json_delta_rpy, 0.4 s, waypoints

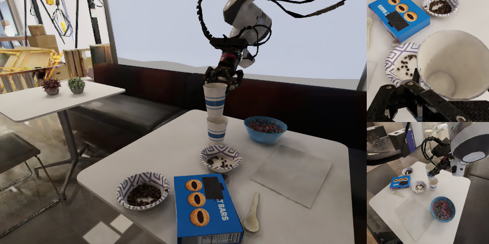R 654 -150 229, 1 71 -71, 100 -1 1, 82. Camera 331 519 444, 53 -74 -42, -82 -57 -1

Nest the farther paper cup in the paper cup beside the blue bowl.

{"arm": {"position": {"x": -5.4, "y": -17.3, "z": -9.8}, "rotation": {"roll": -1.1, "pitch": 0.9, "yaw": 0.6}}}
